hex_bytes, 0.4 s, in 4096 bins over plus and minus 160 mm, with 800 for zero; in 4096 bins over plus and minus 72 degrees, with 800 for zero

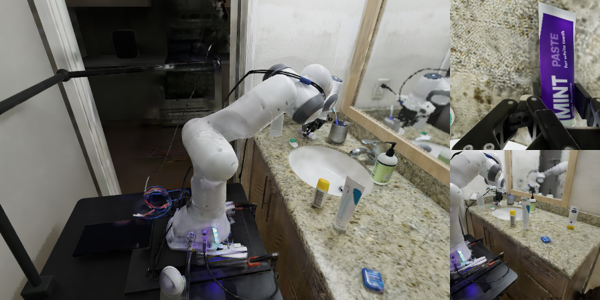R 464 607 1181, -12 96 27, 92 0 39, 40. Camera 625, 0 52 86, 100 0 0

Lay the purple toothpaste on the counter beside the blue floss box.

7BE7A46E27F680180CFFF
